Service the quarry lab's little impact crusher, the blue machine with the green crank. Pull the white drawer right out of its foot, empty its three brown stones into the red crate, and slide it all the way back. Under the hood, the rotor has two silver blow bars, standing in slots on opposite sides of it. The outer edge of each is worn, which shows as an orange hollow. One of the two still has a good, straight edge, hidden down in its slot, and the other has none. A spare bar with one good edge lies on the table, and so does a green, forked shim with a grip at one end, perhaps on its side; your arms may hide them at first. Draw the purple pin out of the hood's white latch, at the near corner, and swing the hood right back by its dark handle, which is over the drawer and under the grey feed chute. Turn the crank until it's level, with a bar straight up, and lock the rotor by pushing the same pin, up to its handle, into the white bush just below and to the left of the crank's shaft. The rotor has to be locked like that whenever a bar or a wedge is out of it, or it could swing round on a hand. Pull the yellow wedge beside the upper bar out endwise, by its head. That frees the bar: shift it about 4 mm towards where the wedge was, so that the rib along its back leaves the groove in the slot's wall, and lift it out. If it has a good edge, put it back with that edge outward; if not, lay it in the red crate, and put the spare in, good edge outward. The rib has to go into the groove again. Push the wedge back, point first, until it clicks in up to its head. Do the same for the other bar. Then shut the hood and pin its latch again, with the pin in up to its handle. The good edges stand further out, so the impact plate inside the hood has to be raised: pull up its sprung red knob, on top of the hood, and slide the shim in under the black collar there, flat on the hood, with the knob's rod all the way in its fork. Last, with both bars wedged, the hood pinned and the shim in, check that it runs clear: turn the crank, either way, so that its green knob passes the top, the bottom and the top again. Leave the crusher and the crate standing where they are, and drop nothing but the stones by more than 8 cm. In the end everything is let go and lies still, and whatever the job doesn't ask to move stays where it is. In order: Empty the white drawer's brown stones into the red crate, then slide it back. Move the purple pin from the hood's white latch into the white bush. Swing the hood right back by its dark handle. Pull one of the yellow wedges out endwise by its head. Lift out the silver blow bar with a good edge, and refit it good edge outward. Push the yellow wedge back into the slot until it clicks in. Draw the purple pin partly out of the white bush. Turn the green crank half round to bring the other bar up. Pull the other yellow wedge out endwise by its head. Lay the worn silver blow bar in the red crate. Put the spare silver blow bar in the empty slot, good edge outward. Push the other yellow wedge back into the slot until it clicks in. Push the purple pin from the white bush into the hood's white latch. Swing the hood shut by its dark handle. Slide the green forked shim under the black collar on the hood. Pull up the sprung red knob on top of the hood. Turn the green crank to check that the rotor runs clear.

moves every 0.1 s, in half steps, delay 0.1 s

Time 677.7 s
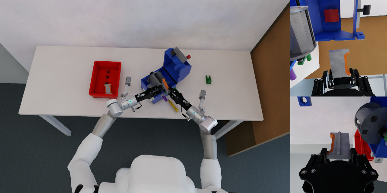C566 R533758383430501571500400501048e580770258 L524759385591500541500400500054e428757286

hold
hold
hold
L508502503
L517502509
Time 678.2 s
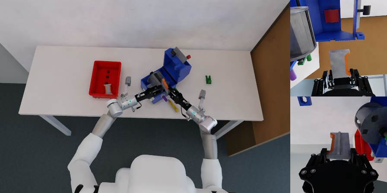C566 R533758383430501571499400500048e581770258 L524759386591500541500400500054e429757287

L531500515498500498500
L540500523496498496500
L534502519
L525502514
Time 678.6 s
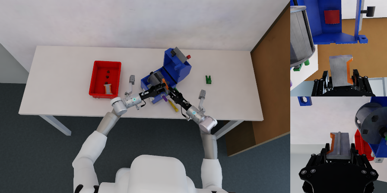C566 R533758383430501571499400500048e581770258 L531759389591500542499400502054e433757290

L511500507
L504498502
L500500500498500500460
L500500500498500500460
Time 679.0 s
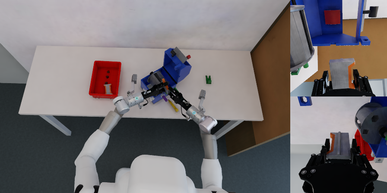C566 R533758383430501571499400501048e581770258 L532759390591500542499400503042e435757291

L500500500500500500460
L500500500500500500460
L500500500500500500460
L500500500500500500460
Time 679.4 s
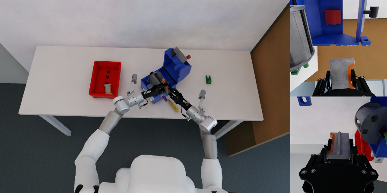C566 R533758383430501571500400501048e581770258 L532759390591500542499400503041e435757291

R500498500500500500516
R500498500500500500516
R500498500500500500513
hold
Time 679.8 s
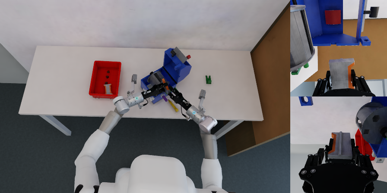C566 R533757383430500571500400500062e581770258 L532759390591500542499400503041e435757291

hold
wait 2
R511502489
R522502478
R530504471501500494466 L500498502510500505490
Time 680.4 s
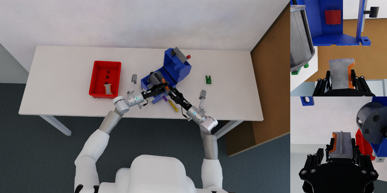C566 R535757382430500571500400500062e582770256 L532759390591500542499400503041e435757292

R528502471505498490466 L498498504519500510490
R511494489512494473477 L493494513542498520490
R497490508518492456494 L487494517561496529490
R485478517527488445500e554476545 L487494517571496536490
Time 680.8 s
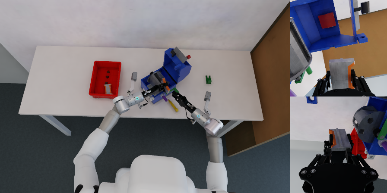C566 R538757379429509570481402493029e589768256 L532759392590501543514405473041e432755293

R482474520531486439500e561470553 L488494519578496541490
R482474522530486435500 L487492517582498543490
R480474520530486435500 L487492517582498543490
R480474520531486437500 L488494519580498541490
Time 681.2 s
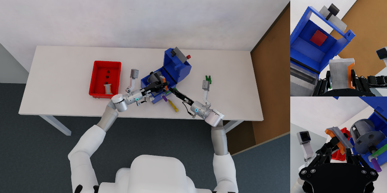C566 R535753384431527567441425470029e599762267 L529758396588502547540445427041e428750297

R480474520529486437500 L488492519580498541490
R480474522528486435500e546440566 L486496521580496543490e495484514
R480474522530486435500e544434566 L486498521580496545490e497484514
R484476524529486439500 L486498523578496545490
